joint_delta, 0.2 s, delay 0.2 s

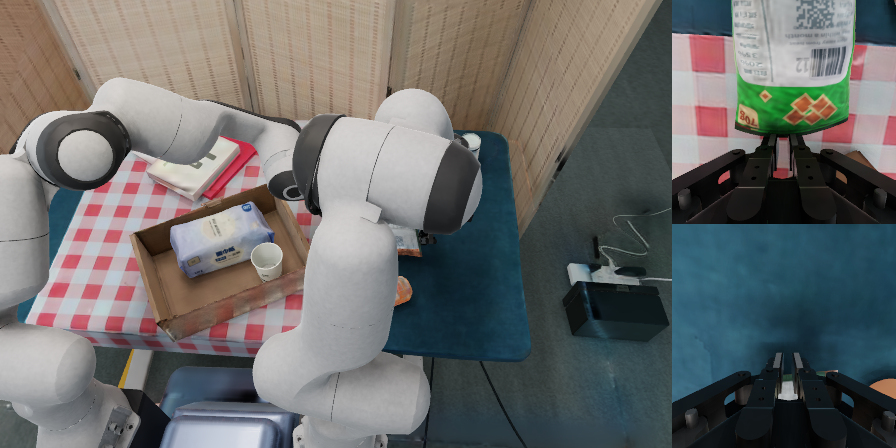R joints -10 14 -10 -140 10 155 13, 456 -421 66, 2 2 -100, -100 -6 -2, 10. L joints -4 44 -45 -106 41 132 -29, 447 -202 66, 0 0 -100, -100 -6 0, 10. Camera -236 -262 1065, 58 4 -81, 7 -100 0

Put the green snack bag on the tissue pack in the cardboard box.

R514396488483445404561499 L543430446472439472539501
